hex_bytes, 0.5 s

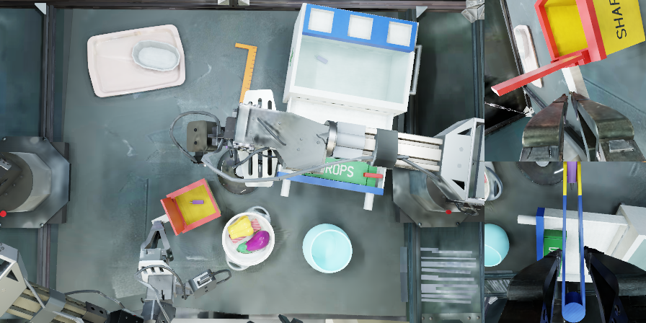R 70 650 68, 22 98 0, 1 0 100, 21. L -150 754 -91, -1 56 83, -1 83 -56, 0. Camera 861, 3 100 6, 100 -3 0

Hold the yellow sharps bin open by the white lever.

A1D5248557EF7F57CFD05800800800800800800FFF
